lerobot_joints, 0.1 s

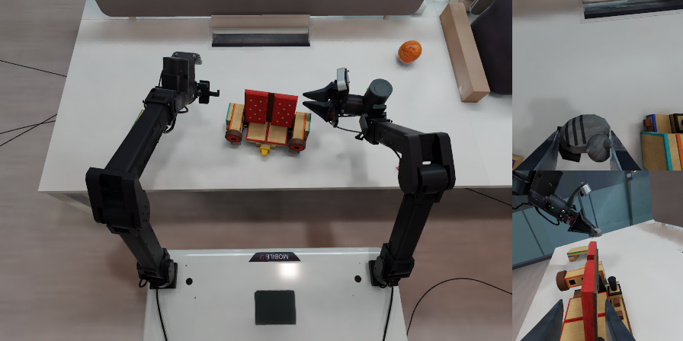R joints 5 121 71 51 -77 13, 460 -101 170, 16 99 0, 96 -15 -24, 37. L joints -10 104 87 -27 -2 -1, 508 225 161, 69 -9 -72, -12 -99 0, 44. Camera -42 57 907, 36 -1 -93, -1 -100 1
{"right_j1.pos": 4.7, "right_j2.pos": 121.0, "right_j3.pos": 71.4, "right_j4.pos": 50.5, "right_j5.pos": -76.7, "right_j6.pos": 13.1, "right_grip.pos": 42, "left_j1.pos": -9.9, "left_j2.pos": 104.0, "left_j3.pos": 87.1, "left_j4.pos": -26.7, "left_j5.pos": -1.7, "left_j6.pos": -1.1, "left_grip.pos": 50}

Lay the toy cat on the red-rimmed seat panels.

{"right_j1.pos": 4.7, "right_j2.pos": 121.0, "right_j3.pos": 71.4, "right_j4.pos": 50.5, "right_j5.pos": -76.7, "right_j6.pos": 13.1, "right_grip.pos": 42, "left_j1.pos": -14.0, "left_j2.pos": 101.7, "left_j3.pos": 85.2, "left_j4.pos": -26.4, "left_j5.pos": -4.6, "left_j6.pos": -4.2, "left_grip.pos": 0}
